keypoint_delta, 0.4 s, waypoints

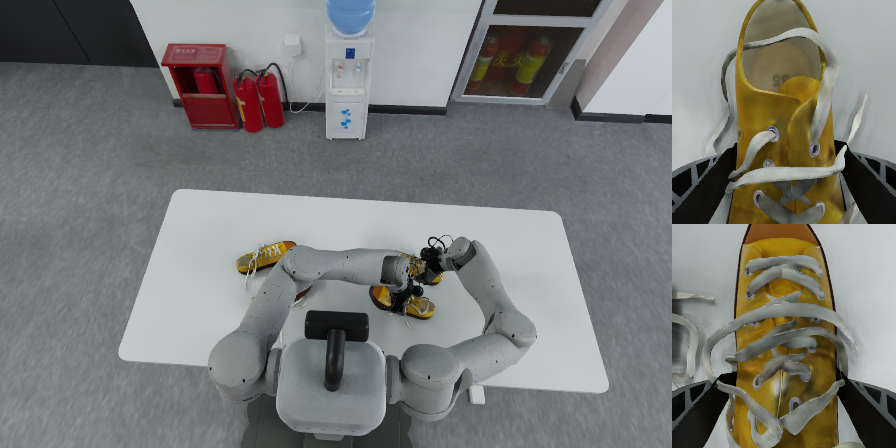R 323 1301 591, -43 88 19, 42 1 91, 78. L 273 1301 455, 34 93 -12, -36 0 -93, 75. Camera 1321, 1 86 52, 100 -2 0

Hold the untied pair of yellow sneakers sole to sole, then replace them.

R501500500515501533485500467 L498501501511500532486501467
